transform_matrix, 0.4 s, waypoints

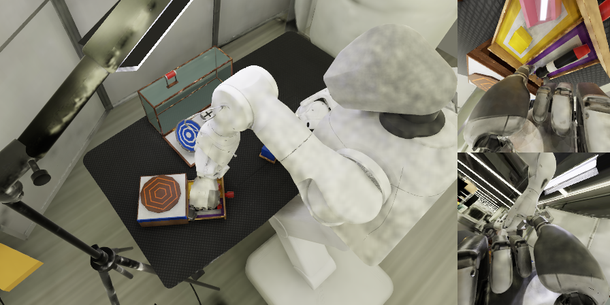R 311 71 207, -21 72 66, -12 -69 71, 20, tips -38 -83 197, -37 -111 197, -18 -77 99, 1 -78 93, 19 -85 82. L 321 396 33, 9 8 -99, -82 58 -3, 34, tips -48 77 197, -47 119 198, -21 74 101, -1 77 95, 18 83 84. Camera -48 557 1043, 40 -33 -86, -64 -76 0
right matrix: -0.971 -0.120 -0.206 0.311 -0.066 -0.693 0.718 0.071 -0.229 0.711 0.665 0.207; gripper: 0.020; thumb: -0.038 -0.083 0.197; index: -0.037 -0.111 0.197; middle: -0.018 -0.077 0.099; ring: 0.001 -0.078 0.093; little: 0.019 -0.085 0.082
left matrix: -0.569 -0.817 0.092 0.321 -0.814 0.575 0.076 0.396 -0.115 -0.032 -0.993 0.033; gripper: 0.034; thumb: -0.048 0.077 0.197; index: -0.047 0.119 0.198; middle: -0.021 0.074 0.101; ring: -0.001 0.077 0.095; little: 0.018 0.083 0.084

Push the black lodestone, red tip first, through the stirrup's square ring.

right matrix: -0.971 -0.120 -0.207 0.311 -0.067 -0.693 0.718 0.072 -0.229 0.711 0.665 0.207; gripper: 0.000
left matrix: -0.570 -0.817 0.093 0.321 -0.814 0.576 0.077 0.395 -0.116 -0.032 -0.993 0.030; gripper: 0.036; index: -0.047 0.118 0.198
